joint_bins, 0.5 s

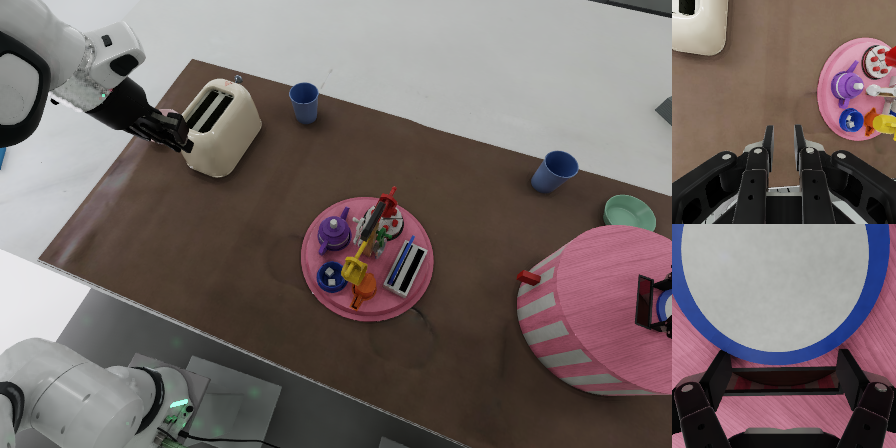R joints 7 -7 -19 -122 -1 116 84, 509 -500 180, 1 0 -100, -100 7 -1, 80. L joints -9 -36 9 -128 -8 107 -2, 428 398 346, 25 -22 -94, 6 -97 24, 21. Camera 151 -4 859, 40 16 -90, 36 -93 -1

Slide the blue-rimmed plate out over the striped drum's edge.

126 130 122 131 128 128 120 233 128 128 128 128 128 128 128 60
